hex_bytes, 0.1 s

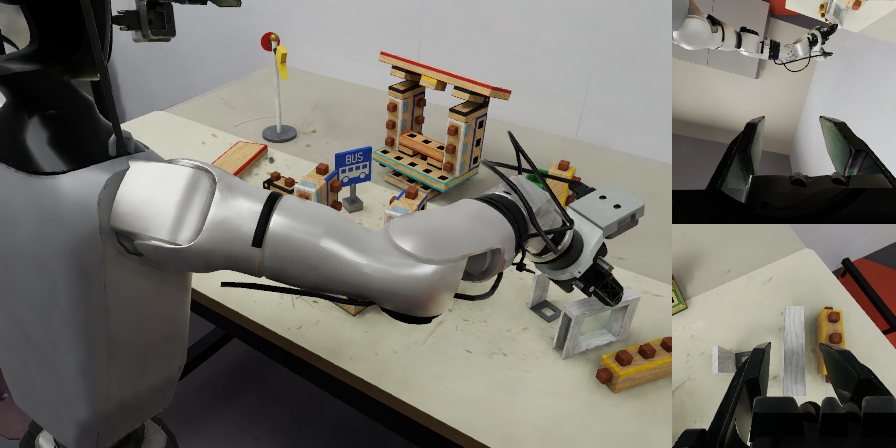R 301 446 542, 66 70 26, 39 -3 -92, 44. L -130 169 693, 76 26 -60, 54 25 80, 49. Camera 541, 0 55 83, 100 0 0

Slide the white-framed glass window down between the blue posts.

7F78048817EA7FF80674C800800800800800800640
